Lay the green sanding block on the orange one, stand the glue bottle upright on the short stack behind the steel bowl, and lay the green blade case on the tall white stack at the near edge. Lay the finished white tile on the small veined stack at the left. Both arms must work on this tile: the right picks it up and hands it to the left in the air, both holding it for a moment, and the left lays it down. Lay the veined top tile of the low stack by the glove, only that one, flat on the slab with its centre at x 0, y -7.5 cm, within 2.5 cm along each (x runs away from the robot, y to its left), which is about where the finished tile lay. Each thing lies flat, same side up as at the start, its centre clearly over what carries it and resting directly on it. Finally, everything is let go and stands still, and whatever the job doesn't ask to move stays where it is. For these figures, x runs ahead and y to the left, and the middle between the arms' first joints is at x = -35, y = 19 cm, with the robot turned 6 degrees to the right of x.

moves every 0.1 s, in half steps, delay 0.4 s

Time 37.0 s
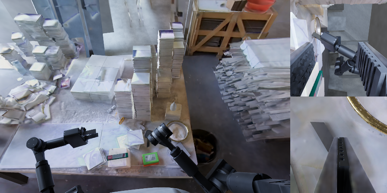C550 R523746373521587545590501455007e576710294 L431712364597500526500400500039e405714272

R615478454474550524500e545514490
R617502473478542520500e559516491
R617520493485532515500
R585522496489522509500
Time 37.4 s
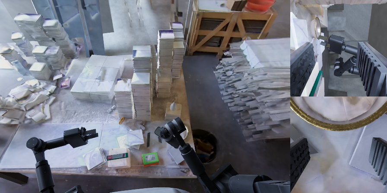C550 R537740363518595525576503435058e579712291 L431712364597500526500400500039e405714272

R554520499493514505500
R526510500498506502500
R508502501e514500503
R500500500e512498505
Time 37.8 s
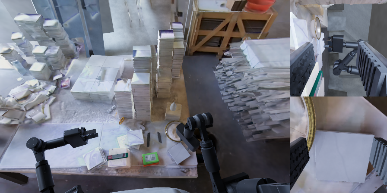C550 R560740358509599507554501416059e588715289 L431712364597500526500400500039e405714272

hold
hold
hold
R500516500
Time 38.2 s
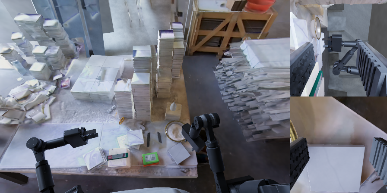C550 R565742357507600504551500414059e591715288 L431712364597500526500400500039e405714272

R502532500
R504550498
R504564496
R505554494e521504486
R504538496e522502496
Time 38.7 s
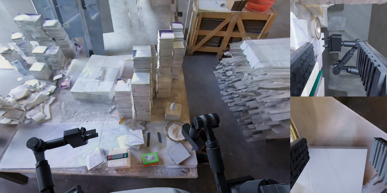C550 R565744358507600505551501414059e592716288 L431712364597500526500400500039e405714272

R506518501
R502504498
R491500493
R481500488
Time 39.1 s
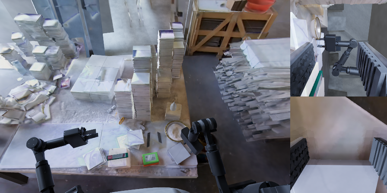C550 R565755358507600505551501414059e594717283 L431712364597500526500400500039e405714272

R471500483
R468500481
R468502481e496500500
R468502481e500498500
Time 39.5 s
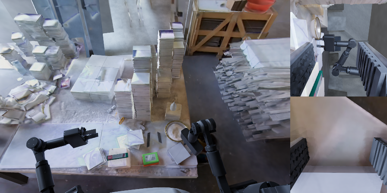C550 R565756357508600505551500414059e595717283 L431712364597500526500400500039e405714272

R472500481
R470498481
R469500483
R471500485
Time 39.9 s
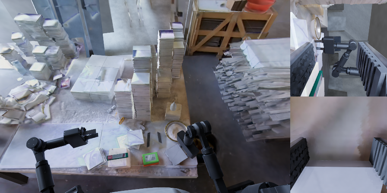C550 R559757353508600505550500413059e593717281 L431712364597500526500400500039e405714272

R483500490e502498504
R494500495e509498509
R508490505
R515480509
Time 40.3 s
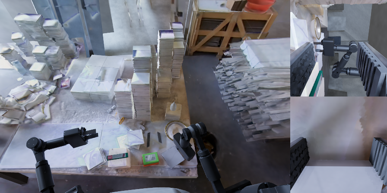C550 R553757350508600505550500414059e591717280 L431712364597500526500400500039e405714272

R507464507
R500452502
R496458502e507490531
R496466502e511490529
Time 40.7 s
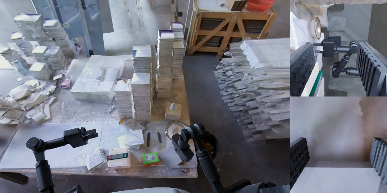C550 R552755349507600504551500414059e591717281 L431712364597500526500400500039e405714272

R502482504
R500494504
hold
hold
